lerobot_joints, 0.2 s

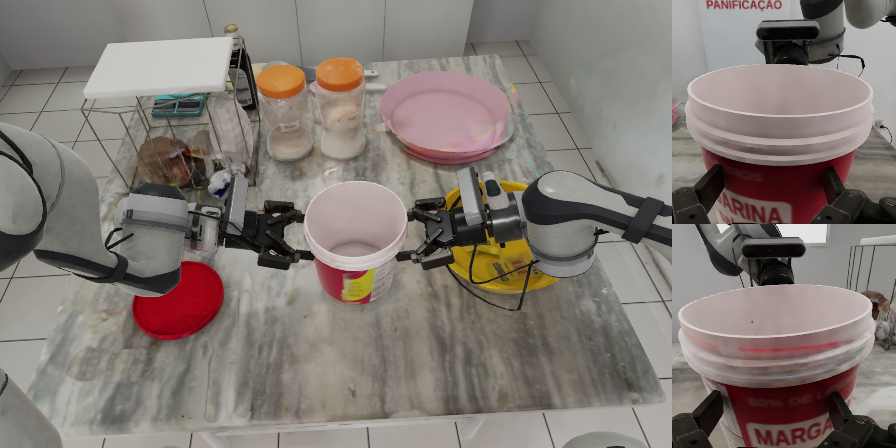R joints 103 -79 -108 -128 -4 142 -100, 530 -64 157, 2 96 -30, 100 -2 -1, 88. L joints 42 32 -33 -124 -65 113 146, 528 91 160, 4 -97 -25, -100 -5 1, 84. Camera -7 7 861, 63 5 -78, 3 -100 -4
{"right_j1.pos": 103.2, "right_j2.pos": -78.9, "right_j3.pos": -107.9, "right_j4.pos": -127.5, "right_j5.pos": -4.5, "right_j6.pos": 142.1, "right_j7.pos": -100.4, "right_grip.pos": 100, "left_j1.pos": 41.8, "left_j2.pos": 32.3, "left_j3.pos": -33.4, "left_j4.pos": -124.4, "left_j5.pos": -64.8, "left_j6.pos": 112.8, "left_j7.pos": 146.3, "left_grip.pos": 96}

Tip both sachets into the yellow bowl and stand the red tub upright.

{"right_j1.pos": 106.1, "right_j2.pos": -80.6, "right_j3.pos": -109.6, "right_j4.pos": -127.6, "right_j5.pos": -5.3, "right_j6.pos": 144.0, "right_j7.pos": -101.9, "right_grip.pos": 100, "left_j1.pos": 39.7, "left_j2.pos": 33.2, "left_j3.pos": -33.3, "left_j4.pos": -125.0, "left_j5.pos": -63.6, "left_j6.pos": 115.9, "left_j7.pos": 147.3, "left_grip.pos": 94}
